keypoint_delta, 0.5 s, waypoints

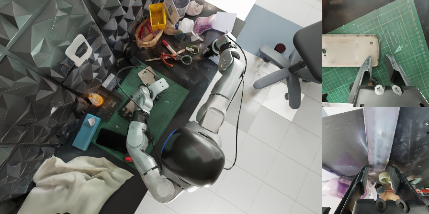R 234 904 448, -20 96 17, -66 0 -75, 41. L -17 906 235, 35 91 23, 55 0 -83, 27. Camera 921, 0 98 19, 100 0 0

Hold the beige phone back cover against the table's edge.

R500500500473500469527500531 L500508499497501502502501494
